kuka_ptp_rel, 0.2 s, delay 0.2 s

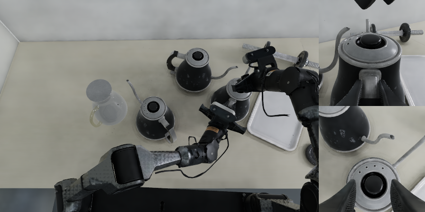R joints 0 83 -69 16 50 -26, 372 -254 242, 49 18 -85, 34 -94 0, 40. L joints -73 132 -89 -69 -43 49, 320 -218 151, 83 -50 -26, -52 -86 0, 19. Camera 4 -2 869, 40 4 -92, 3 -100 -3

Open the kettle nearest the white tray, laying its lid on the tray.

R: PTP_REL {A1 0.12, A2 0.80, A3 2.39, A4 0.74, A5 -2.92, A6 -1.06}
R: GRIP(41.1)
L: GRIP(0.0)
